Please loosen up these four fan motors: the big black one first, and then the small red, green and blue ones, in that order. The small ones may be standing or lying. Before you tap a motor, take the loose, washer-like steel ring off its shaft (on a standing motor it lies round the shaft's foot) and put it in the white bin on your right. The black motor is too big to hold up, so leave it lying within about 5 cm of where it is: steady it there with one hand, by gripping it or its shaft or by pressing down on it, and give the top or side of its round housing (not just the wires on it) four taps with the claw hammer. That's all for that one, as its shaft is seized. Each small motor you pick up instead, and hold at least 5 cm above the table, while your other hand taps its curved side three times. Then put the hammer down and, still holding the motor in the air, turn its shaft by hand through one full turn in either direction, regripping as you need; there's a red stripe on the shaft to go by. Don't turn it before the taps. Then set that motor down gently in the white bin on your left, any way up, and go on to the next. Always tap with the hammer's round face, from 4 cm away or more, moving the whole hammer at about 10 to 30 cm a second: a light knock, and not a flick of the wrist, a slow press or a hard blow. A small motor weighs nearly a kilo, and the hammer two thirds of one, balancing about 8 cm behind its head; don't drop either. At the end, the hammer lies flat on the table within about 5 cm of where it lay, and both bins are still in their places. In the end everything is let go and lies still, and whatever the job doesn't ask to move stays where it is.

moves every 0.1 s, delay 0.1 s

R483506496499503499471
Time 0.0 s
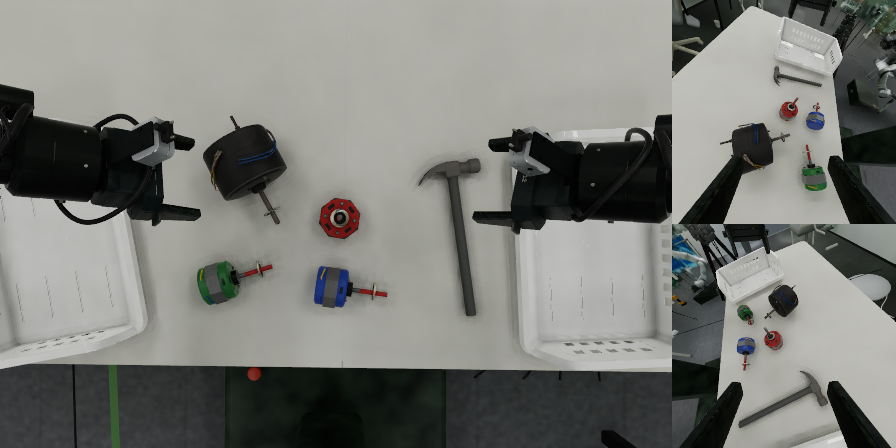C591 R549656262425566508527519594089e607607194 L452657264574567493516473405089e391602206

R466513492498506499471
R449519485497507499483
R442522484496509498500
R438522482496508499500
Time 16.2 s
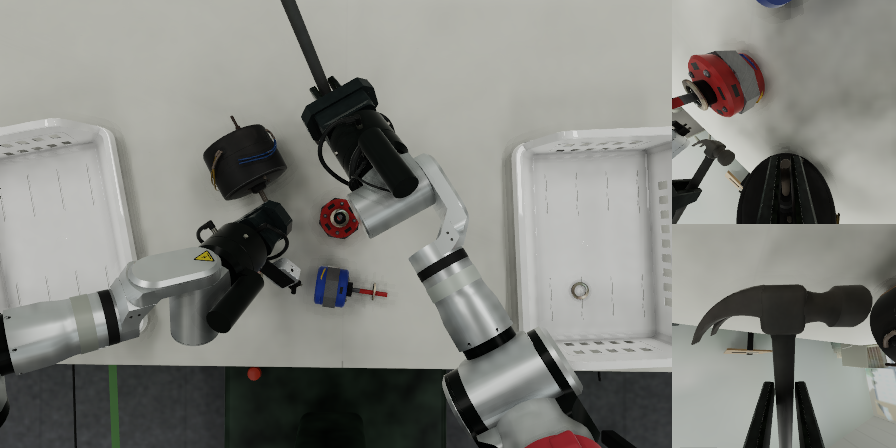C591 R494686304457553573414500449020e550631204 L473707255531584545424550459008e405615210

R498489491517487503490
R500490494516489502490
R500491496513492501490
R502496499507496500490
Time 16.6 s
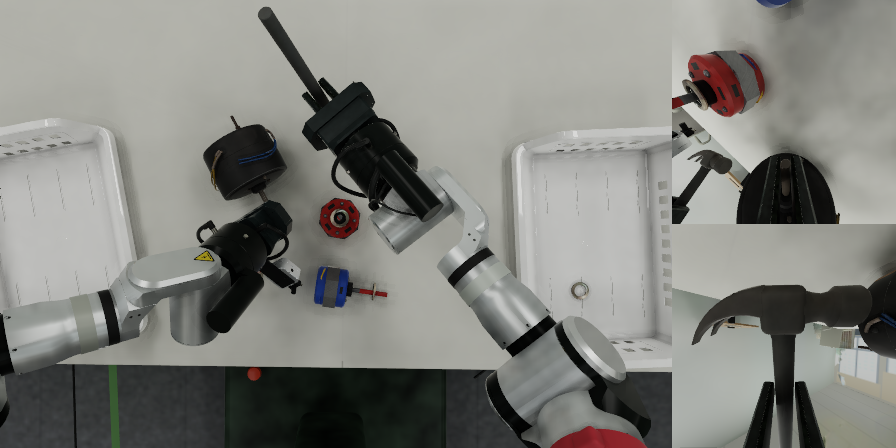C591 R491681301442533574424509436020e559629206 L473707255531584545424550459008e405615210

hold
R502502501
hold
hold
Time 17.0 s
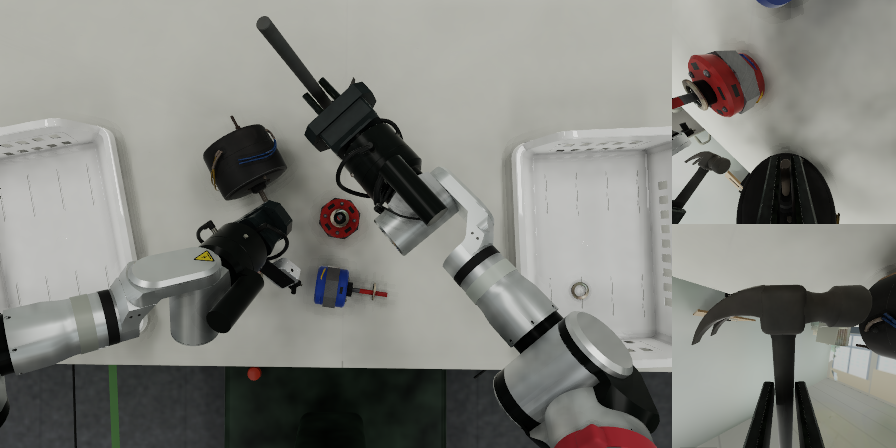C591 R491680300440530574425512434020e561629207 L473707255531584545424550459008e405615210

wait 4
R485502487
R470504474499499500490
R461508465
R464507466
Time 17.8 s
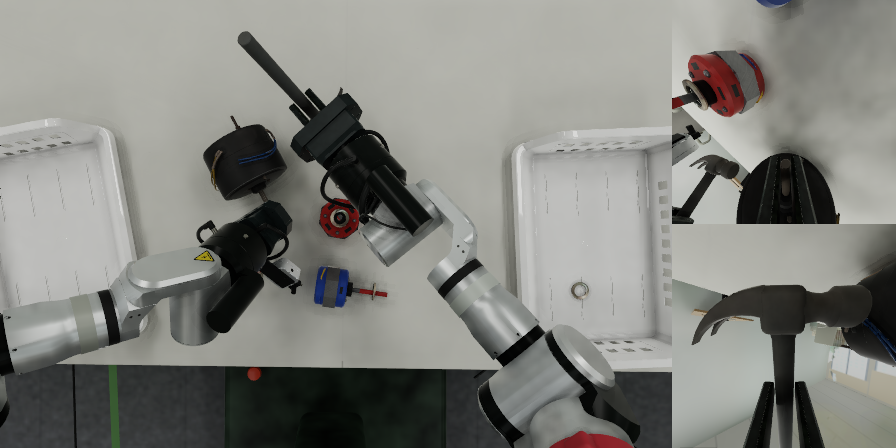C591 R484681295440531574426513434020e557632203 L473707255531584545424550459008e405615210

R493503491
R520498516
R534496529
R537494533
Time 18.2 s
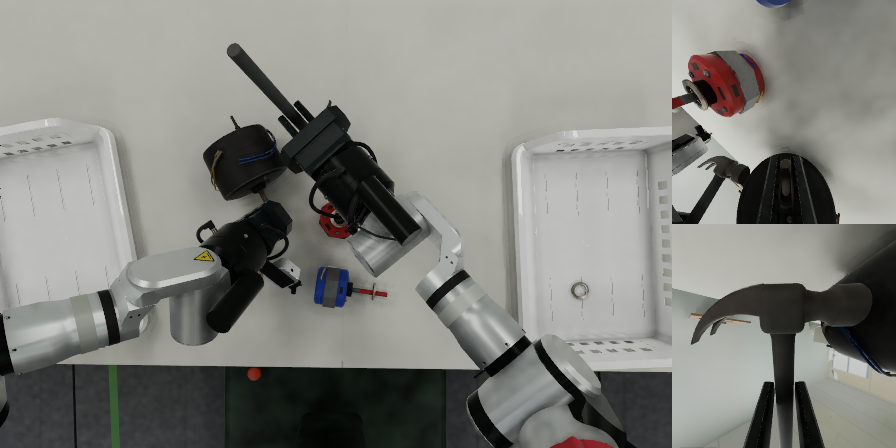C591 R483681294439531573425509434020e556633201 L473707255531584545424550459008e405615210

R522497520
R508498508
hold
hold
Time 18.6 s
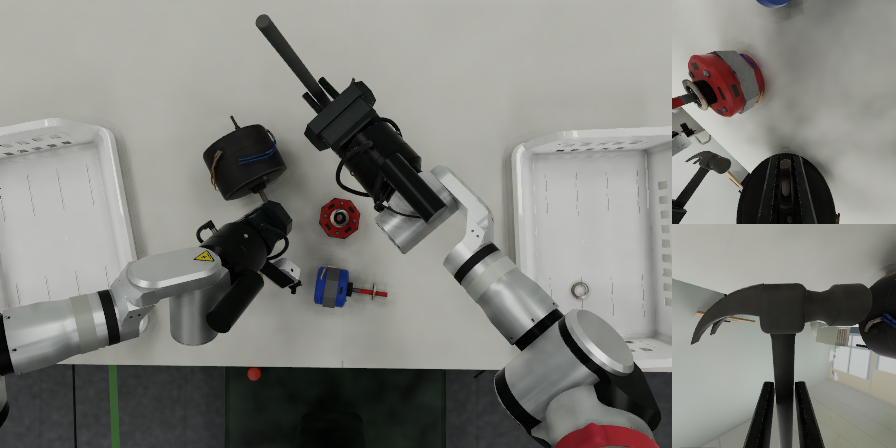C591 R491680301440531573426511434020e560629207 L473707255531584545424550459008e405615210

hold
R486503486
R472505473
R464508465
R465508466
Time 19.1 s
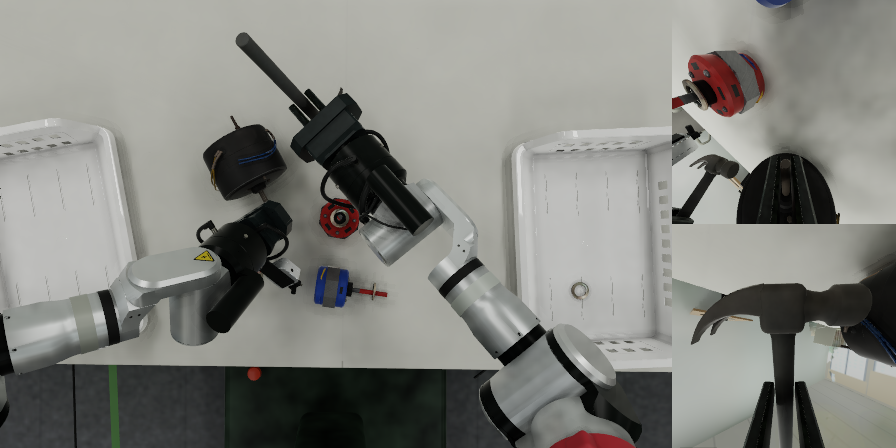C591 R484681295439531573426513434020e557632203 L473707255531584545424550459008e405615210

R493503492
R520498517
R534495530
R537493534
